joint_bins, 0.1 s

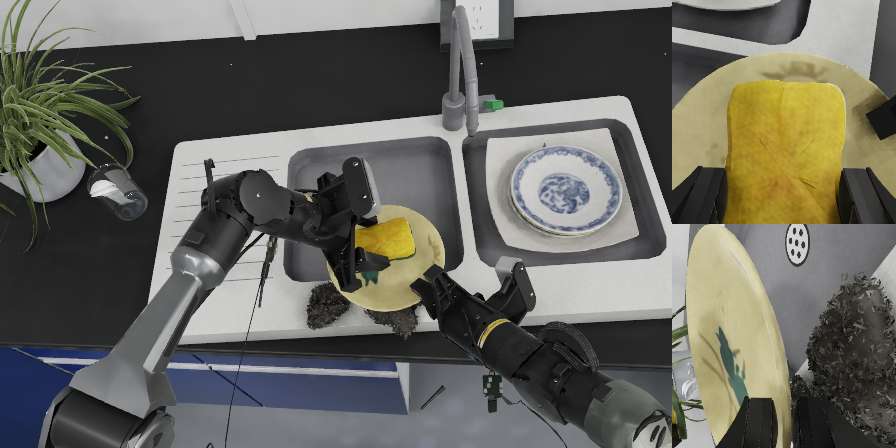R joints 45 89 -44 1 -9 90, 303 4 145, 62 60 -50, -34 -36 -87, 5. L joints -18 100 -86 -34 64 68, 355 71 199, 17 -57 -80, -97 -25 -3, 45. Camera 19 -8 855, 48 17 -86, 7 -98 -16

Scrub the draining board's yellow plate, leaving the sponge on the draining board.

120 129 125 121 131 134 0 134 123 134 134 122 116 104
